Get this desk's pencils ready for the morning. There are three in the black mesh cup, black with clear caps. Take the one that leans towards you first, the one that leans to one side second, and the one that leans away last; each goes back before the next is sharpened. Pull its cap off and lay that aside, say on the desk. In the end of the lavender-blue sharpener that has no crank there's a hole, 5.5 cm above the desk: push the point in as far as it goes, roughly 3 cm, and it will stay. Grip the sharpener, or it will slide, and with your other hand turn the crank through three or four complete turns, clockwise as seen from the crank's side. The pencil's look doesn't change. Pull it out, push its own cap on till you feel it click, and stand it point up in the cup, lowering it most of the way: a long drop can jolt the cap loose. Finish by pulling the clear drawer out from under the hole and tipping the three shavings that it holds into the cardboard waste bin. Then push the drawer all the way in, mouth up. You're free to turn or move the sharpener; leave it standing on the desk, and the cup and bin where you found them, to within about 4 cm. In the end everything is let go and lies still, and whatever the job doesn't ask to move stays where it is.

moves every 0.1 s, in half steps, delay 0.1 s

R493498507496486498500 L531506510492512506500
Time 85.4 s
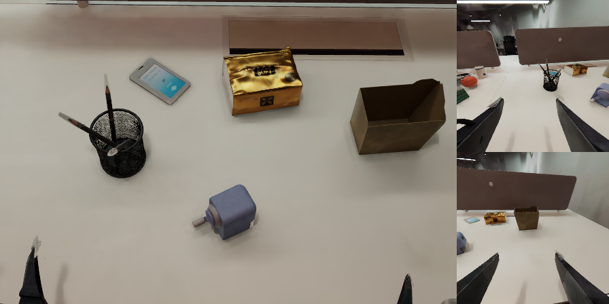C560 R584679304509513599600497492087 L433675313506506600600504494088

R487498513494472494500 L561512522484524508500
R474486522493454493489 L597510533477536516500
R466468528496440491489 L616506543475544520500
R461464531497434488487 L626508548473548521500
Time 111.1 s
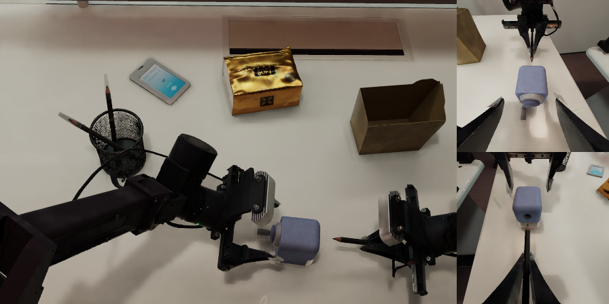C560 R564703326422562506510502599006 L529701329587549491490499400087

R485502503 L527508494
R492500503 L517506493
R494498502 L513504498
R494498502 L513506498
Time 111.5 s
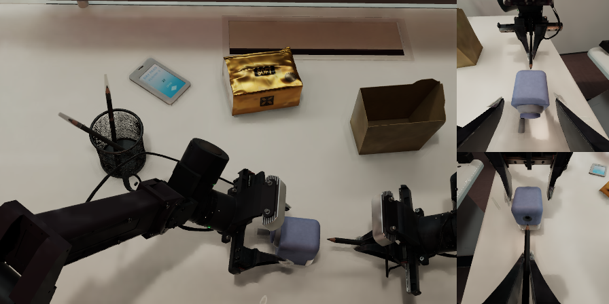C560 R562704326422562506510503599006 L533703328587548491489500401087

R494496502 L517508496
R494496502 L518506495
R494496502 L517506496
R494498502 L513506498
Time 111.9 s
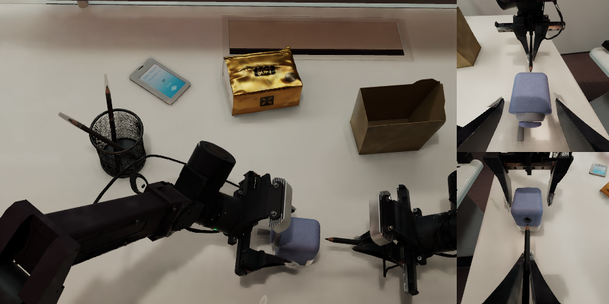C560 R561704326422562506510503599006 L536704328587549491490500401087

R496498501 L508504497497498499460
R497496502 L503500498497500499460
R498496501 L503498498497500499472
R498496501 L501500497497500499490
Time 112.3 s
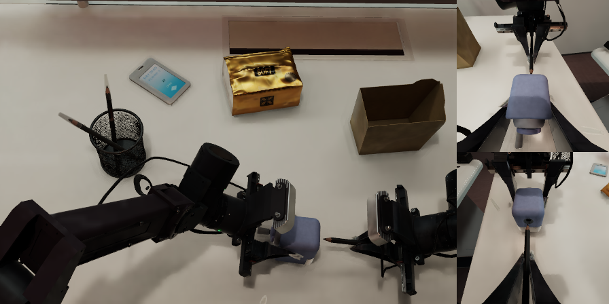C560 R560705326422562506510503599006 L537705328587548491490500400056

R498496501 L501500497497500499490
R498496501 L501500497497500499490
R498496501
R498496501
R498496501
hold
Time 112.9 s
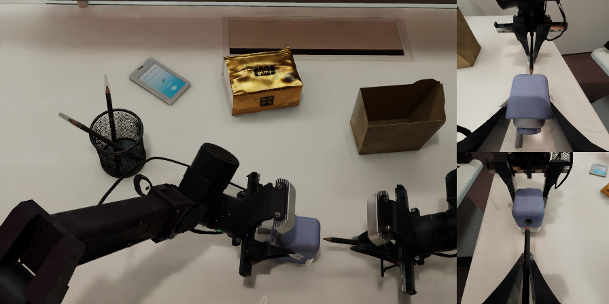C560 R560704326422562506510503599006 L537705328587548491490500400056

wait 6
R494500502
R488500501
R487500502
R488500503
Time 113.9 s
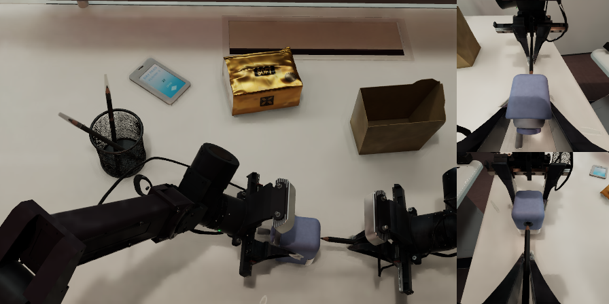C560 R559704326422562506510503600006 L537705328587548491490499400056

R488500503
R487500502
R489500502
R489500502
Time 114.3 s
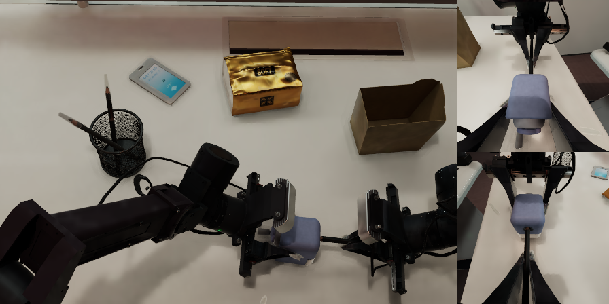C560 R556704326422562506510503600006 L537705328587548491490499400056

R491500501
R488502503
R485502503
R484504501
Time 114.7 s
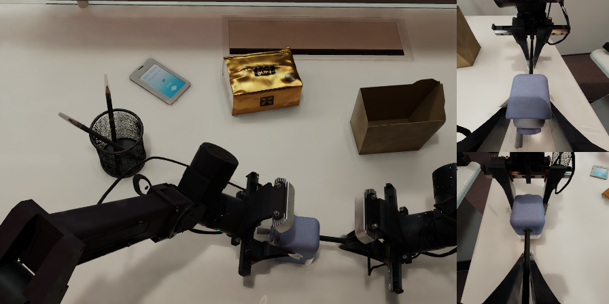C560 R556704327422562506511503599006 L537705328587548491490498400056

R486502500 L503500498
R486502500 L505500497
R486502500 L503500498
R494500502
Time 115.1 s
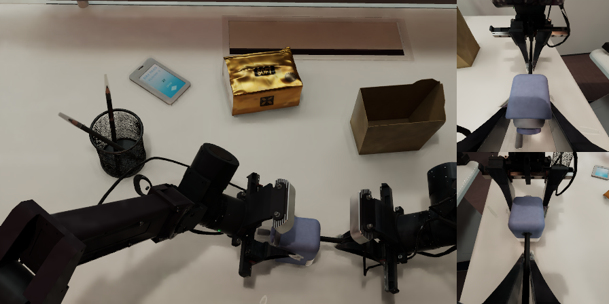C560 R553704326422562506510503599006 L537705327587548490490498401056

L497500507
L497500507
L497500507
L497500507
L497500507
L497500507
L497500507
L497500507
L498500504
hold
L498500504
R490502500
R480502499
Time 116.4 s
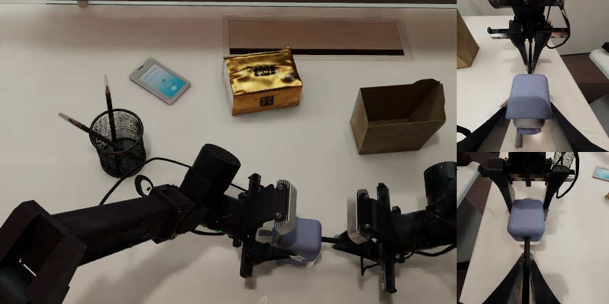C560 R553704327422562506510503600006 L537705327587548490490499401056

R477502498
R484500498
R483500497
R478500496
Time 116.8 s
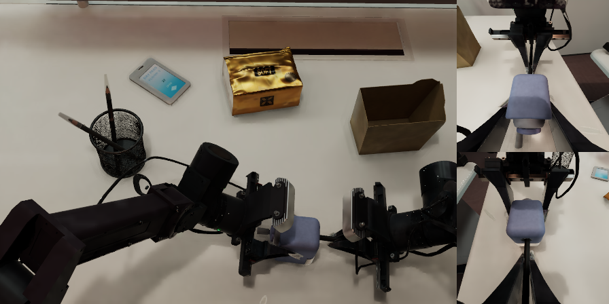C560 R552705327422562507511503599006 L537705328587548491490499400056

R473500496 L502500496
R475500495 L504500495
R488500493 L502500496
R488500493 L504500495
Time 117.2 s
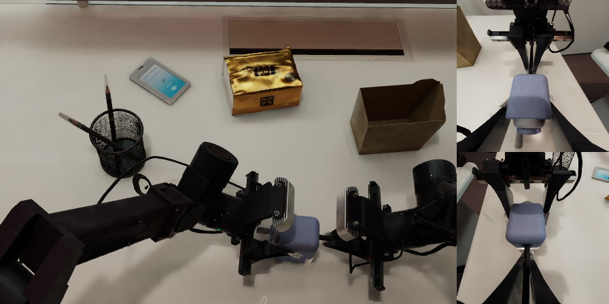C560 R549705328422562507511503599006 L537705328587548491491499400056

R494500492 L504500495
R499500491 L504500495
R497500492 L504500495
R497500492 L502500496
R496500493
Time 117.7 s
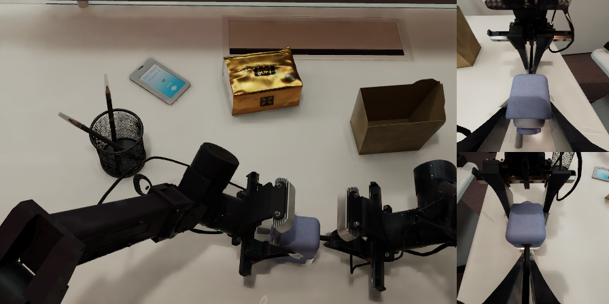C560 R550705328422562507511503599006 L537705328587548491491499400056

R496500493
R496500493
R496500493
R496500493
R496500493
R495500496
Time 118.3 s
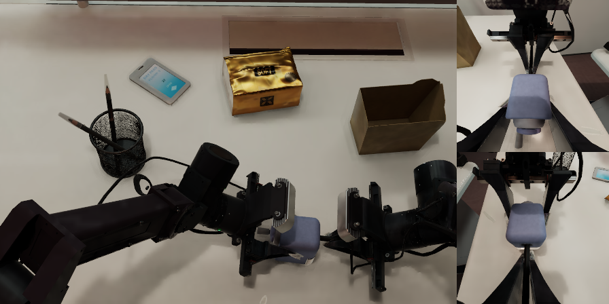C560 R550705327422562507511502599006 L537705328587548491491499400056

R495500496
R496500498
R495500496
R497500495
R495500496
R495500496
R495500496
R497500495
R491498497
R484498498
R480498499
R482498498
R482500498
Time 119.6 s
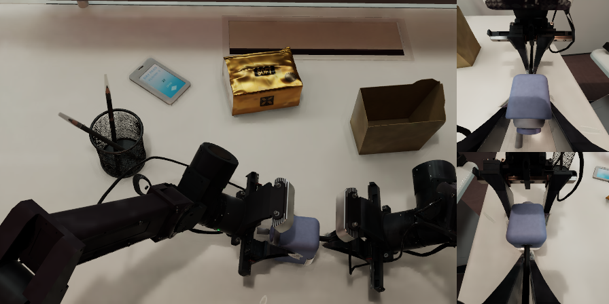C560 R549705327422563507511503599006 L537705328587548491490499400056

R489500498
R493498497
R492498498
R492500498
R492500498
R492498498
R492498498
R491498497
R492500498
R492500498
R491498497
R491498497
R492500498
R492498498
R491498497
R492498498499498503540 L502500499501500502521
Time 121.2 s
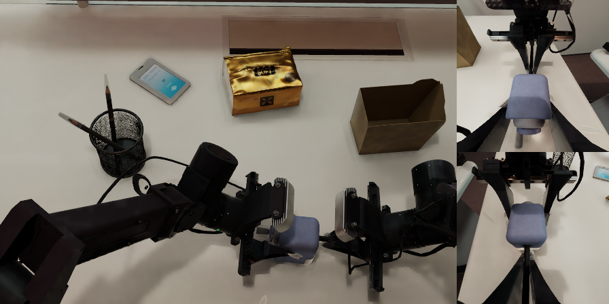C560 R549705327423563507511503599006 L537705328587548491490498400057

R492500498499498503540 L502500499501500502521
R497502499501500502540 L499500503501498502515
R507504503501502497540 L488500518
R508504504501502497539 L487502521
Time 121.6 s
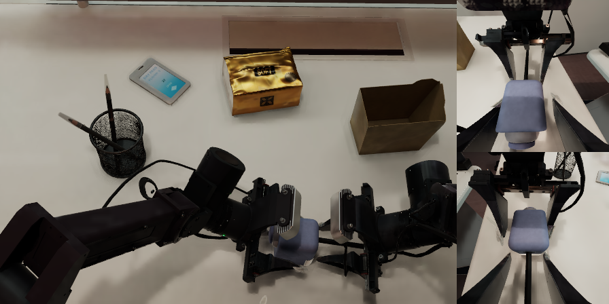C560 R547704326421561505509504600056 L539705325587548488488498401076

R509504506502502496525 L487502521
R509504506502502496509 L487500521
R509504506 L487500521
R507502507 L487502521
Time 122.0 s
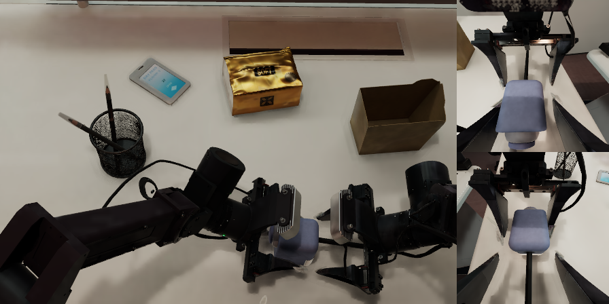C560 R547704326421561505509503600087 L539705325587548488488498401076

R507504507 L487500521
R508504504500502493500 L461486524
R509504503500500490500 L434472528
R511504505499500488500 L442472525
R512504504501500487500 L442474525503490498487
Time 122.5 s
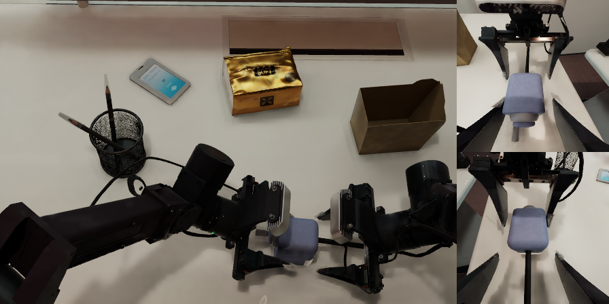C560 R547704326422562505509503600087 L533702326587548489489497401076

R511504502502500484500 L435480518502486499487
R511504502500500483500 L435486525502476499473
R511504502500500483500 L447492529504472499479
R490504507499500488500 L462512523504474499468
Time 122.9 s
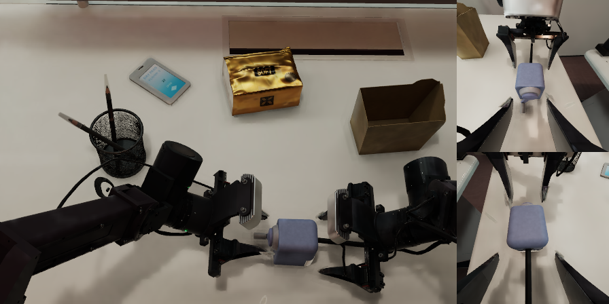C560 R548705326426567504508502600087 L524700327588548496497496400051

R471502507499502491500 L467520522506478501479
R468502510500502493500 L472518523506482501489
R479502512501504494500 L478514522506488501482
R486504512501504494500 L482514520506490498482
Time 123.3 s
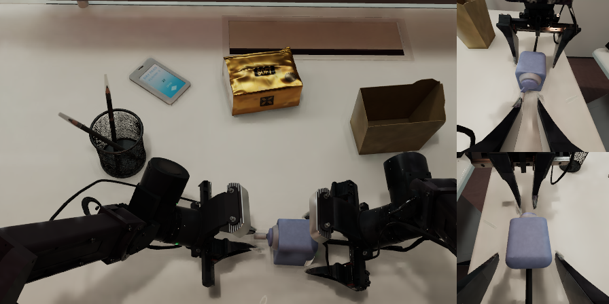C560 R541705326428569502506503600087 L520705326587549503506497400021

R488504511501504494500 L482518517504492499491
R490504509501502494500 L484520516503492501500
R492504510503502493500 L484518516504494502500
R495504511503504493500 L484516516504494502500
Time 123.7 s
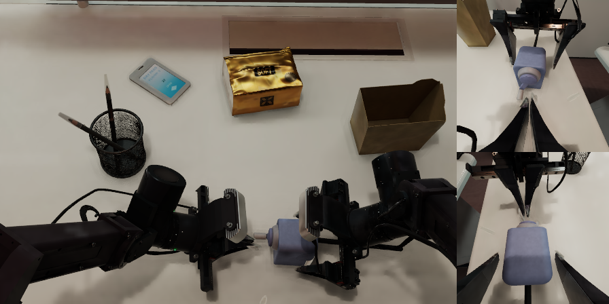C560 R538705327428569502506503600087 L520707325588548505507497400005

R493504512501504494500 L484516516504494502500
R500504510501504494500 L485512517504494502500
R504504509501504494500 L485506520504494502500
R508504509502504496500 L486502522504494502500
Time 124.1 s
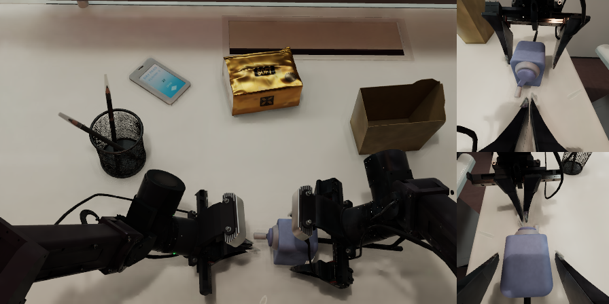C560 R536705327429570502507504600087 L519709325588548504507497400005

R506500508 L486502519504494502500
R503498508 L486502519504494502500
R503500508502502496460 L486504519504494502500
R504500509502502496460 L486502519504494502500
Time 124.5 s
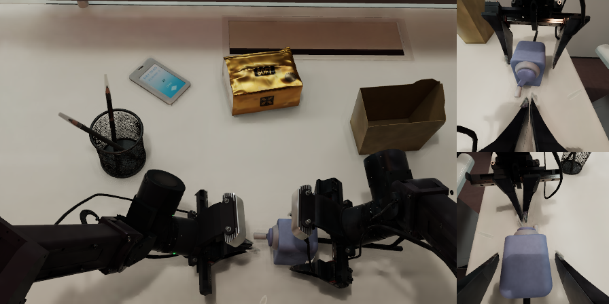C560 R536705327429570502507504600081 L519709325588548504507497400005

R506500508502502496471 L487502521504494502500
R507500507502502496489 L485504520504494502500
R507500507502502496489 L486502519504494502500
R506500508502502496489 L487502521504494502500
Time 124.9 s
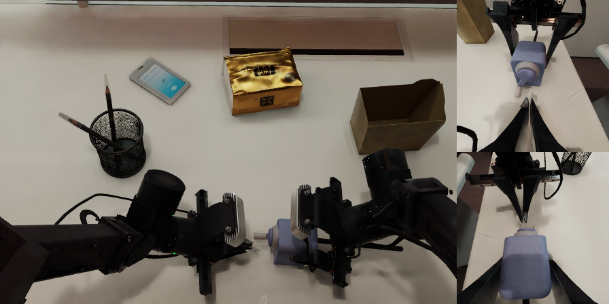C560 R536705327429570503507503600057 L519709325588548504507497400005

R506500508 L487502521504494502500
R506500508 L486502519504494502500
R507500507 L486502519504494502500
R507500507 L486502519504494502500
R504500507 L486502519504494502500
R504500507 L486504519504494502500
R506502506 L490502517503494501500
R504500507 L494500509
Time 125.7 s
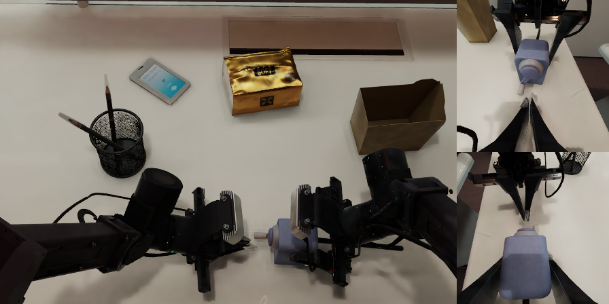C560 R536705327429570503507503600057 L518710326587548506508498400005

R504500507 L496500508
R506502506 L494502506
R506502506 L496500508
R504500507 L496502508
R504500507 L494500506
R504500507 L494500506
R506502506 L496500508
R506500506 L496500508
R503500505 L496500508
R502502503 L496500508
R503502505 L496500508
R502500503 L502508489501494502500
R500500500500500500490 L510516472500490500500
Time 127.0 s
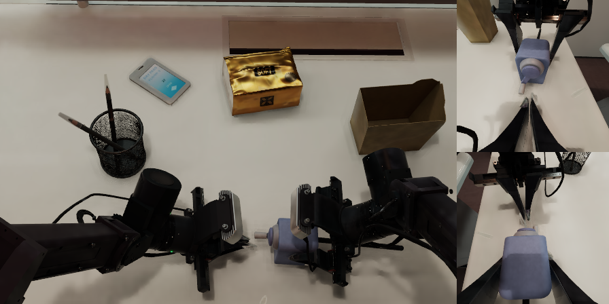C560 R536705328429571503507503600057 L518710326587548508510498400005

L528512474500492500500
L540498492503496498500
L531496535
L514502563
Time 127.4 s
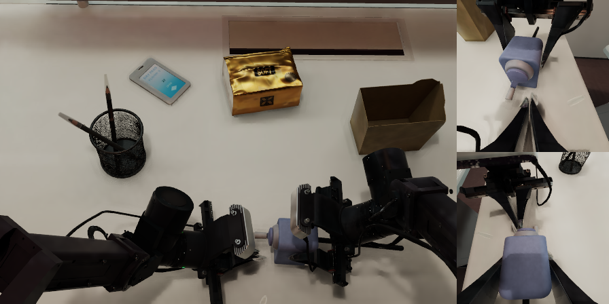C560 R536705328429571503507503600057 L523712323587548510512499401005

L500504550
L499500544
L504496548
L501476552
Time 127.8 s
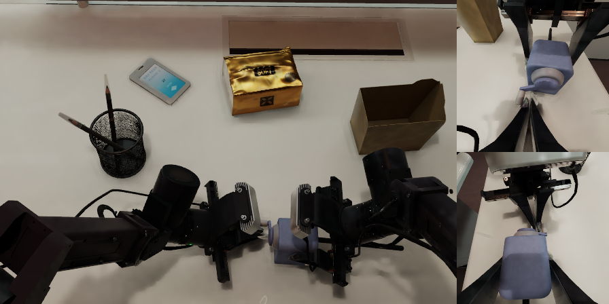C560 R536705328429571503507503600057 L525712334587548511514499401005

L498460540
L503442512
L502428499
L502420477
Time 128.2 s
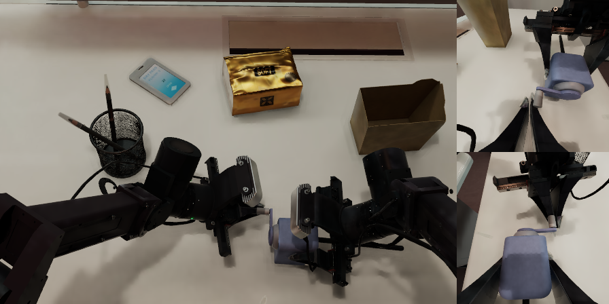C560 R536705328429571503507503600057 L524706341586550512515498401005

L502422460
L503454464
L499478452
L494490437
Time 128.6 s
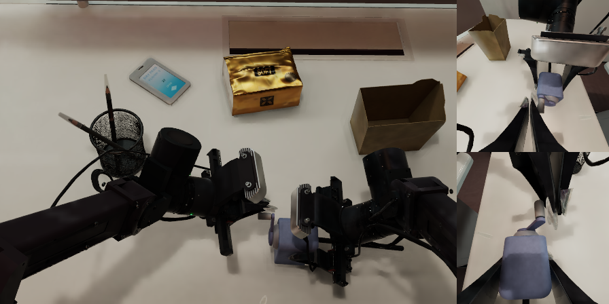C560 R536705328429571503507503600057 L525694336587548511513500401005

L500486447
L502490450
L496504445
L499504452
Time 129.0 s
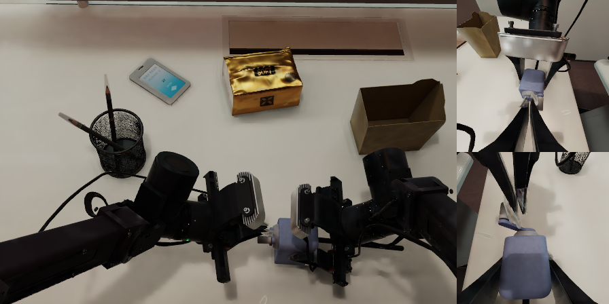C560 R536705328429571503507503600057 L524694325586549511513499401005

L503516469
L499530481
L500538478
L501524487
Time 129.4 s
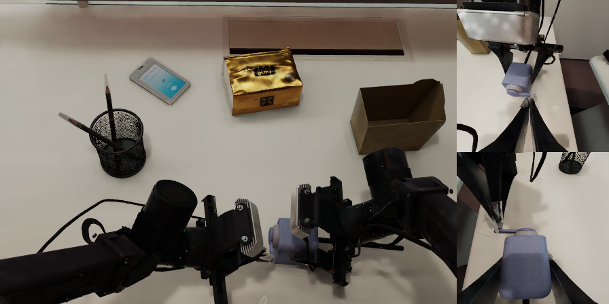C560 R536705328429571503507503600057 L524699317587549511513499401005

L503518501
L502520506
L499526506
L499520506
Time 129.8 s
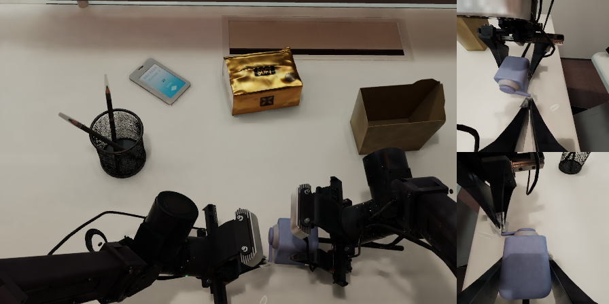C560 R536705328429571503507503600057 L524703317587549511513499401005

L499514506
L501514504
L499516503
L499516503
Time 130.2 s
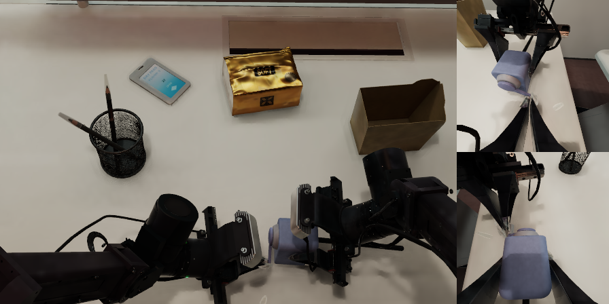C560 R536705328429571503507503600057 L524706317587549511513499401005

L499510503
L499504503
hold
hold
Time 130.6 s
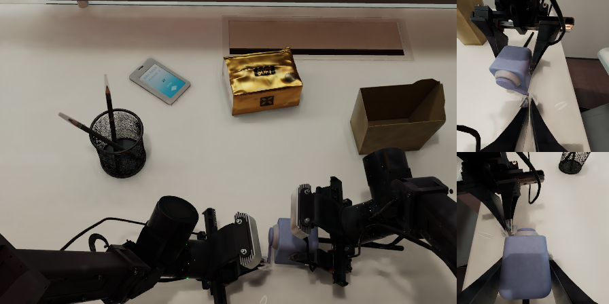C560 R536705328429571503507503600057 L524708318587549511514499401005

hold
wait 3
L501516523
L504534548
L501528540
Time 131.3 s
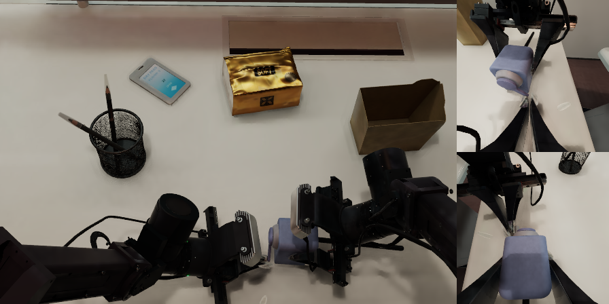C560 R536705328429571503507503600057 L524710320587548511513499401005

L500510546
L506496559
L502498549
L499496544
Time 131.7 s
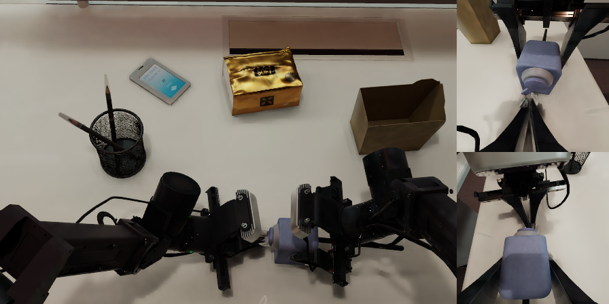C560 R536705328429571503507503600057 L525712331587548512514500401005

L502490547
L501468545
L500452529
L502438506
